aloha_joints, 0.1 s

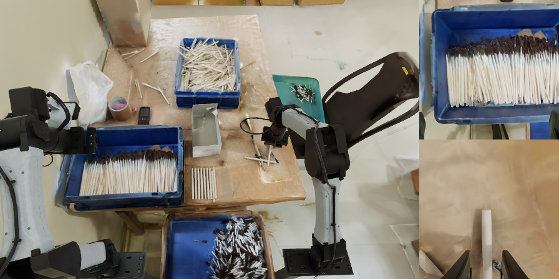R joints 10 133 100 -52 2 26, 454 -253 30, 9 -2 -100, -27 -96 0, 25. L joints 13 76 98 -84 6 11, 270 376 355, 48 0 -88, 2 -100 1, 98. Camera -112 26 950, 55 -2 -84, -2 -100 1
[0.231, 1.331, 1.719, -1.473, 0.109, 0.185, 1.00, 0.181, 2.328, 1.751, -0.907, 0.038, 0.458, 0.25]

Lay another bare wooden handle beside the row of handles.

[0.231, 1.331, 1.719, -1.473, 0.109, 0.185, 1.00, 0.183, 2.341, 1.715, -0.862, 0.040, 0.458, 0.25]
